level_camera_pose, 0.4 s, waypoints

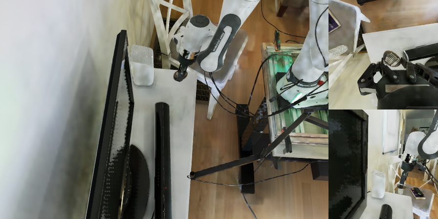R 79 1134 771, -17 99 -2, -22 -5 -97, 63. Camera 1296, 0 89 46, 100 -1 0
R520784443483599498478495403063

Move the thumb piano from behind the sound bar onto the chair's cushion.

R535803478490599499456495410023
